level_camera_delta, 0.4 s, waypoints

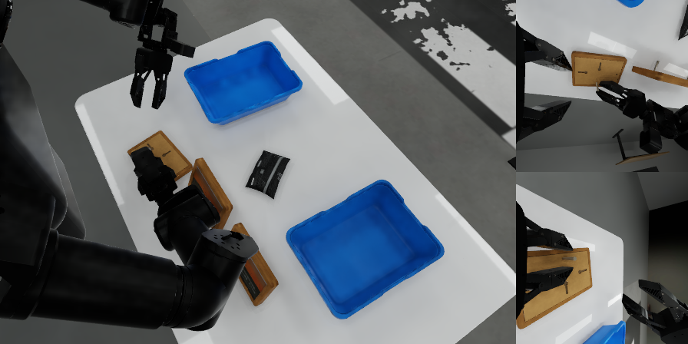R -325 889 539, -47 47 74, 84 0 54, 32. L -319 797 665, -25 69 -68, -56 -67 -48, 55. Camera 934, -1 87 50, 100 1 0

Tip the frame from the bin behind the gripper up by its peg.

R498502504500500500468 L500500500500500500501
